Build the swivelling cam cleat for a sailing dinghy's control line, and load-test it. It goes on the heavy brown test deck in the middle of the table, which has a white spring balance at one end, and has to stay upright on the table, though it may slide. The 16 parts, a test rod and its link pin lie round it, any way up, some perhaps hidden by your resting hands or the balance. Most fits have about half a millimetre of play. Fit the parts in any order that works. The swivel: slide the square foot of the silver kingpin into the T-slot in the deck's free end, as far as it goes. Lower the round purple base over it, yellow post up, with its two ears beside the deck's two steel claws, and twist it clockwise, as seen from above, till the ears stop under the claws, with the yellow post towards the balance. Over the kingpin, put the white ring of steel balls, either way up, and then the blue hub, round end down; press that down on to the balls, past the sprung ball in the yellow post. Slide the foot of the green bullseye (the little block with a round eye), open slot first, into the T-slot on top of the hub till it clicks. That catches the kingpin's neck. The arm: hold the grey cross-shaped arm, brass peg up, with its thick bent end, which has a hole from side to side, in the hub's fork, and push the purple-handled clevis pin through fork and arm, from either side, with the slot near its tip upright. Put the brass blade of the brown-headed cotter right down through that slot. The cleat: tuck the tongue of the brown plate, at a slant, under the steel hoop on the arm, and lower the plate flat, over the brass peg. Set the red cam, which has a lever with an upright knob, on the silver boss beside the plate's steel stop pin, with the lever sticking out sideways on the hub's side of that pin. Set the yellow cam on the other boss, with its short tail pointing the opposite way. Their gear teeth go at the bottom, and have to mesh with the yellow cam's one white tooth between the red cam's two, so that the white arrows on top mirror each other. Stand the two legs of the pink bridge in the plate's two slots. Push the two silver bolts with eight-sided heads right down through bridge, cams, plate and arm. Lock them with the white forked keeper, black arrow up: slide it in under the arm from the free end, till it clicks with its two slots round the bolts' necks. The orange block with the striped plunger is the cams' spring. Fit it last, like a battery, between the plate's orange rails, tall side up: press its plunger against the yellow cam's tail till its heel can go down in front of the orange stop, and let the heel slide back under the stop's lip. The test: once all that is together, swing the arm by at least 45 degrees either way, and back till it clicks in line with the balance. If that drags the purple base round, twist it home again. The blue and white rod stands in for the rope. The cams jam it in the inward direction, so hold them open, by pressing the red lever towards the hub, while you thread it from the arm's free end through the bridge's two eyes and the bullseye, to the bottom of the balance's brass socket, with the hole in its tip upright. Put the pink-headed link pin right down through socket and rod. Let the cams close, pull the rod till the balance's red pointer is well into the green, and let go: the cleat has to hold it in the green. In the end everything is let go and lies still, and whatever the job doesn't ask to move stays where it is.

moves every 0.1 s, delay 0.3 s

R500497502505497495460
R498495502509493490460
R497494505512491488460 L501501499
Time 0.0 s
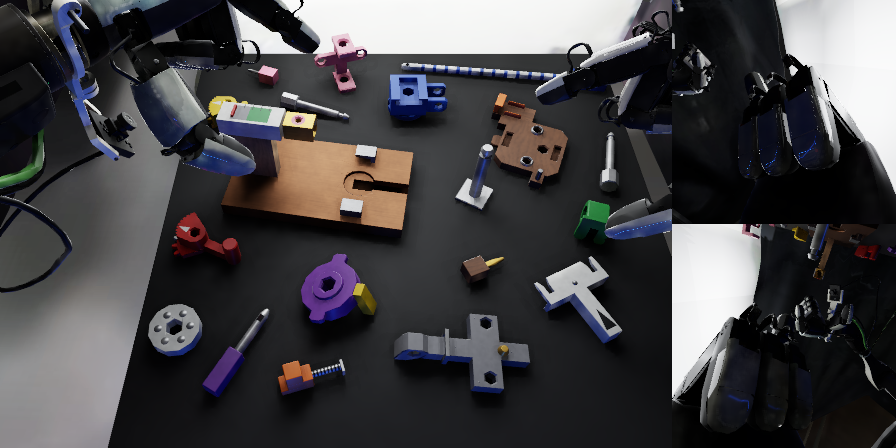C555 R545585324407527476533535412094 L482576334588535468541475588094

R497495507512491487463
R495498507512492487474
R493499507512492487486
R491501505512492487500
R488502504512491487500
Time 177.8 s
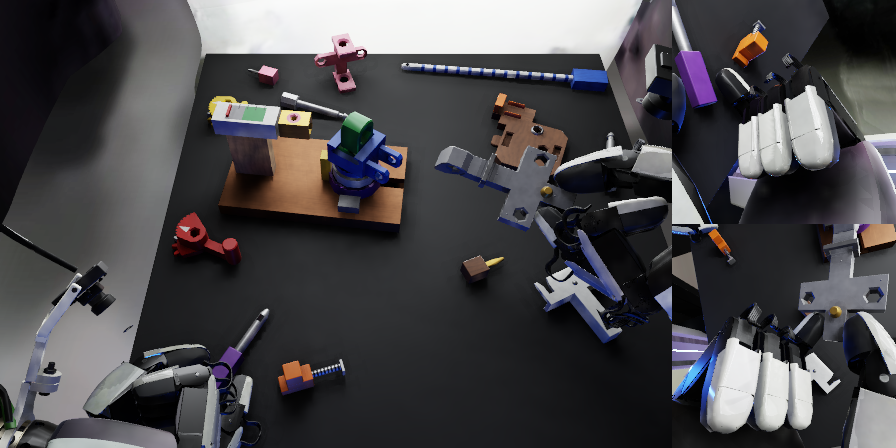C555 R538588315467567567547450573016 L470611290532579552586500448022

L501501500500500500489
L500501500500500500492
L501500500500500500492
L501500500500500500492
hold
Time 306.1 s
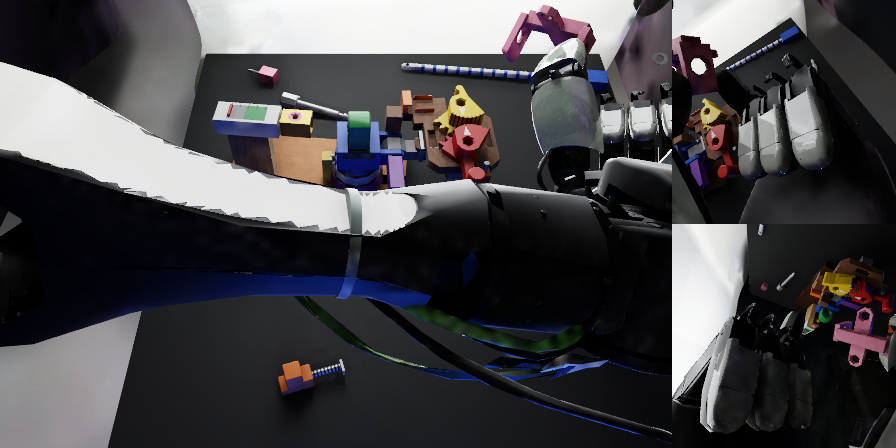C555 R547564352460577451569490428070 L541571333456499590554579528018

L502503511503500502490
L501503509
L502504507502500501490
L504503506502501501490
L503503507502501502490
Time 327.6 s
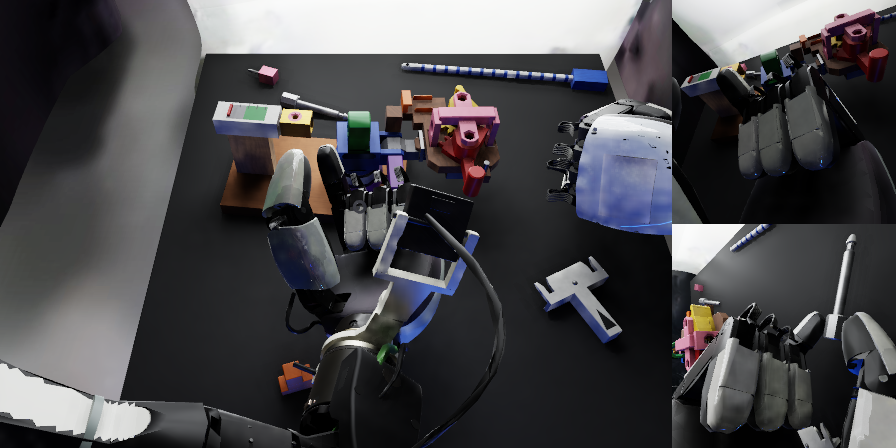C555 R563603338513590542595501469015 L491580320433480571549560564028

R501497501
R502498501
R501499501
hold
hold
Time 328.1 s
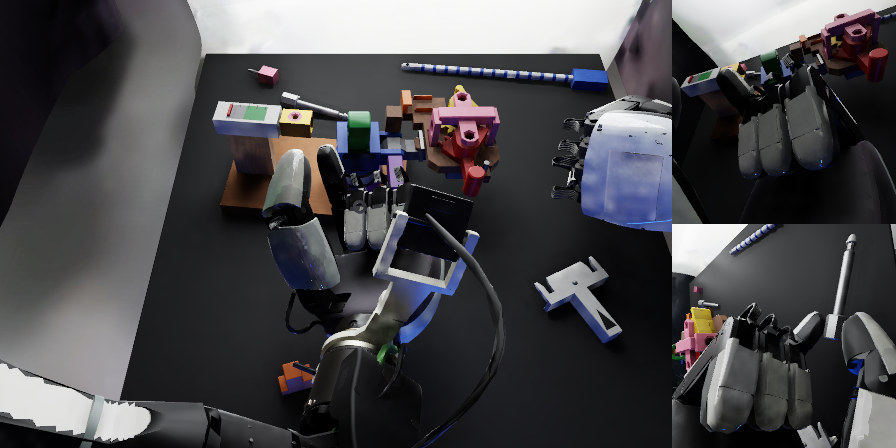C555 R564603338513590542595500469015 L491580320433480571549560564028

hold
R504489507499505501490
R509478515499510501490
R514474521499515502490
R518479523498518503490
R516488520495518504490
R512494518494517505490
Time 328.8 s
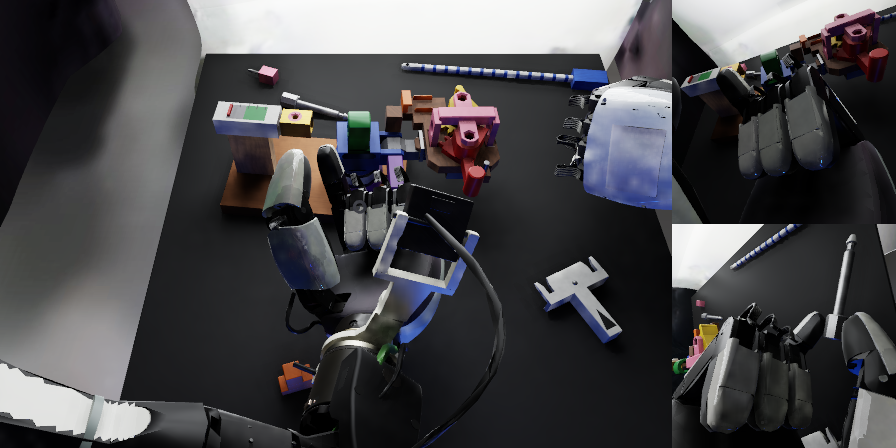C555 R566599342516591539592501461015 L491580320433480571549560564028

R509496516494517506490
R506499513493516507490
R500501509491514509490
R499501507490514509490
R495500505490513509490
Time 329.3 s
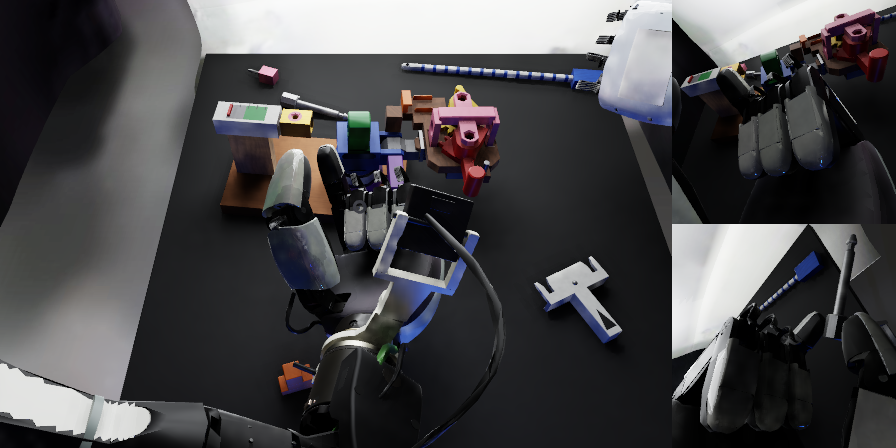C555 R574593351518595524574503433015 L491580320433480571549560564028

R492499503489512510490
R487499501489510511490
R484498500489509511490
R480496498488508512490
R478494497488506512490
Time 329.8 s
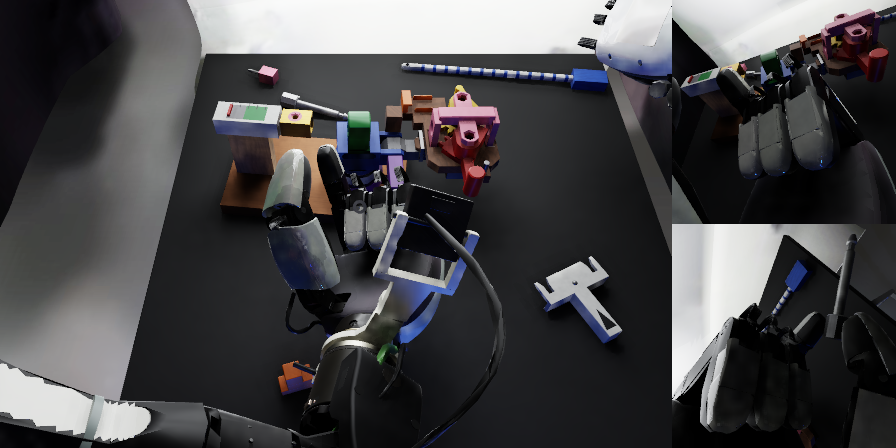C555 R573593352507600506559501419015 L491580320433480571549560564028

R474491495488505513490
R471490494487504514490
R468486493488501514490
R466484493488500515490
R465480491488499516490
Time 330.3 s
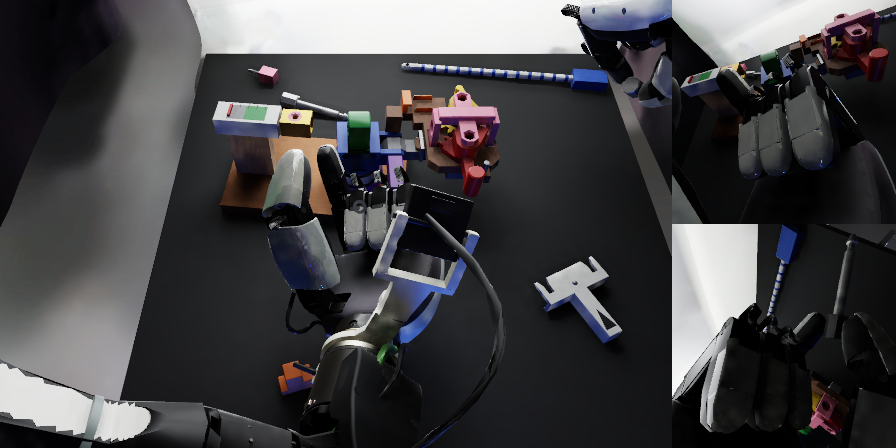C555 R565591350485598486549495413015 L491580320433480571549560564028

R464477490488498516490
R464473490489497516490
R464471489490496516490
R464468488491494516490
R465466487491493516490
